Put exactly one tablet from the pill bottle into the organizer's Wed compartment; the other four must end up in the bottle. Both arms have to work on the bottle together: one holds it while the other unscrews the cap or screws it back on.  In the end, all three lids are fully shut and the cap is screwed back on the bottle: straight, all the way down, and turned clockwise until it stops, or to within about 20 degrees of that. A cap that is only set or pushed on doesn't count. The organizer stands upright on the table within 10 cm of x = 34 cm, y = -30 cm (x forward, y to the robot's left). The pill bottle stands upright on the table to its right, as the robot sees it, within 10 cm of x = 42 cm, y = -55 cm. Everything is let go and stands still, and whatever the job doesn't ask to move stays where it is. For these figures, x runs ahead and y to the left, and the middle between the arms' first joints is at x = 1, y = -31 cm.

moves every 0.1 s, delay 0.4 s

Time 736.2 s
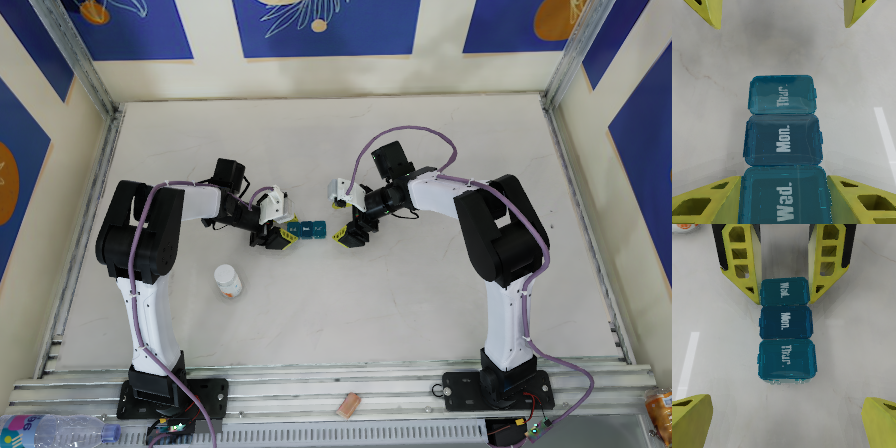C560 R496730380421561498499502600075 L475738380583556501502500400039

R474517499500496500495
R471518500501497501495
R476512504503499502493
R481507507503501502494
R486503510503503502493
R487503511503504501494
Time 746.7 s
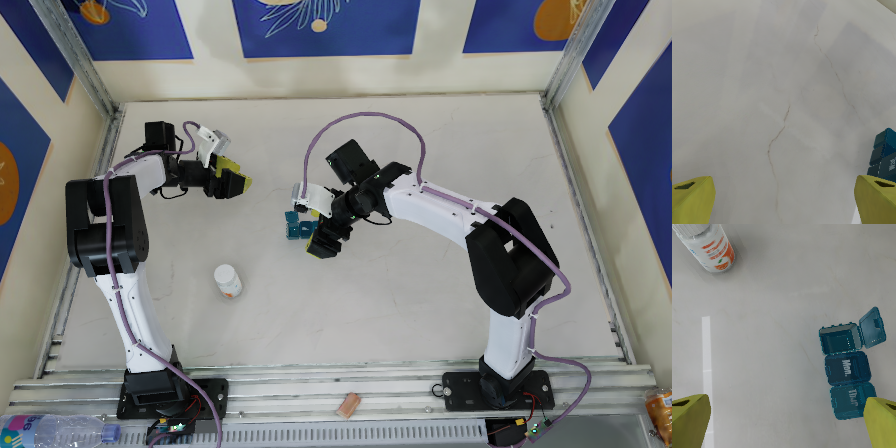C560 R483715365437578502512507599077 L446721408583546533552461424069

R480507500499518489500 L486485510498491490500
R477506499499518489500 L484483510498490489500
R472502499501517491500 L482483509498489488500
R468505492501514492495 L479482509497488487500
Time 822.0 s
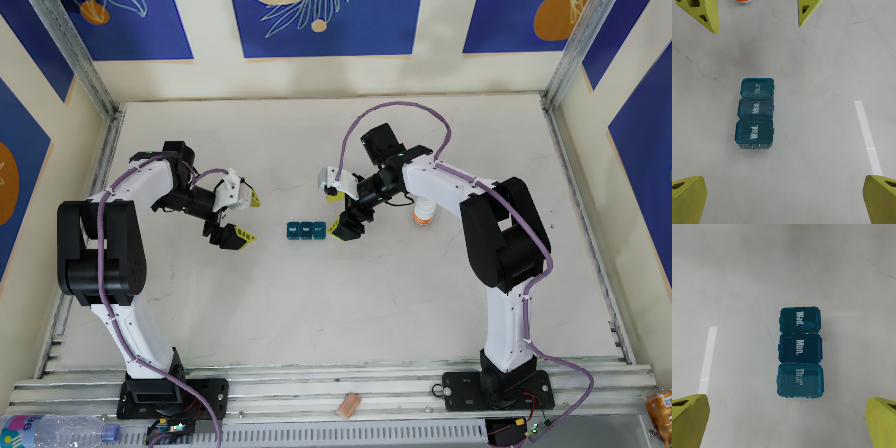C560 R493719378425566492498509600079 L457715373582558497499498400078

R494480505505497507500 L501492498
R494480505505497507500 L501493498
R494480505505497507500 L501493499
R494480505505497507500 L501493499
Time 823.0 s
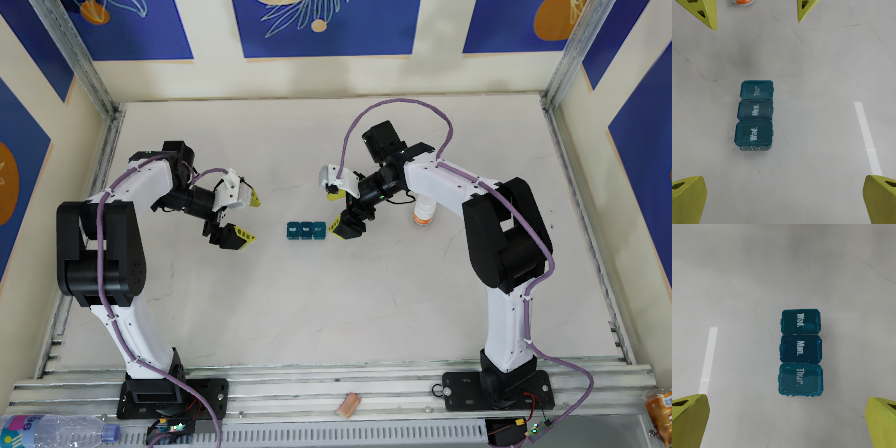C560 R493718378425565492497509600079 L457714373582557497498497400078

R497494504503498503500 L500498499
R497494503503499503500
R497494503503499503500
R497495503503499502500
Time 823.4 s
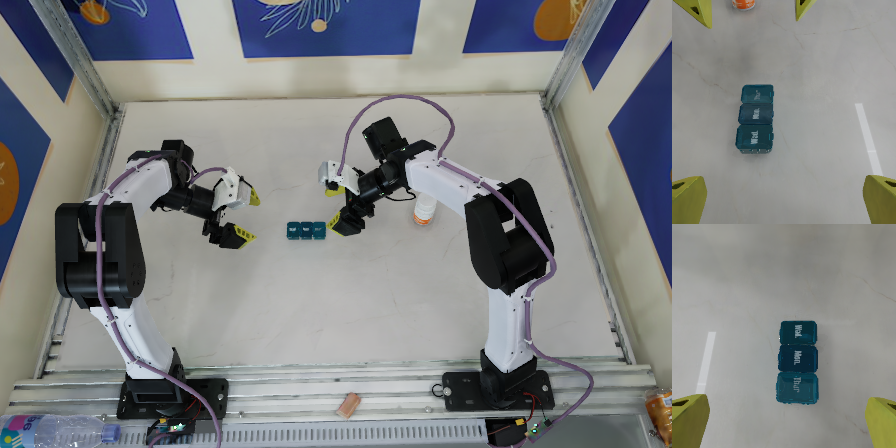C560 R493715378423563492496507600079 L458713373582557498498498400078

R497495503503499502500
R497495503502499502500
R497494503503499502500
R497495503503499502500
R497495503503499502500
R497495503502499502500
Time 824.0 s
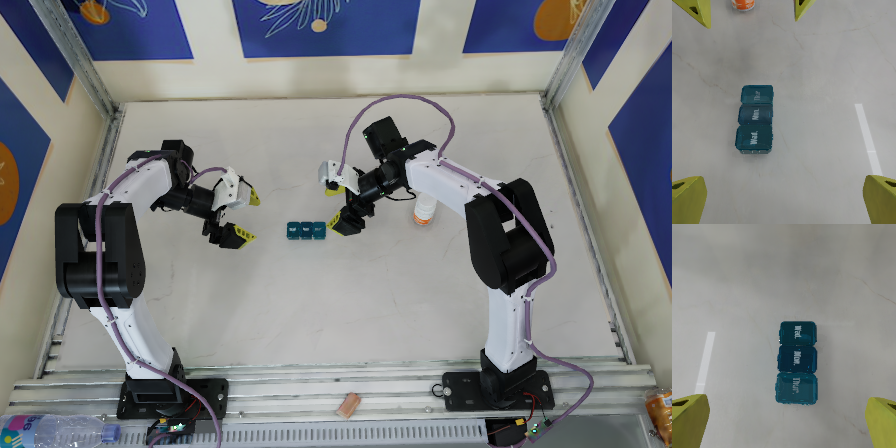C560 R493715379423563492495507600079 L458713373583556498498498400078

R497495503502499502500
R497495503503499502500
R497495503503499502500
R497495503503499502500
R497495503503499502500
R497495503502499502500
R497495503502499502500
R497495503502499502500
R498496503502499502500
R498496502
R498497502
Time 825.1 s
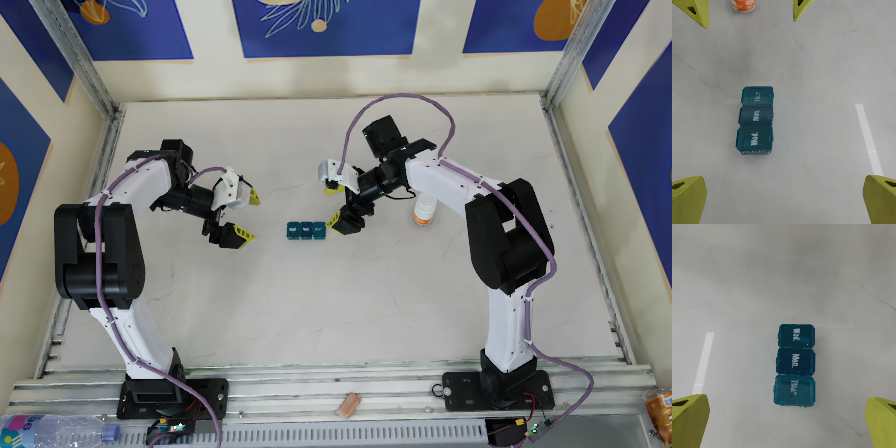C560 R492714379423563492495506600079 L458713372583556498499498400078

done
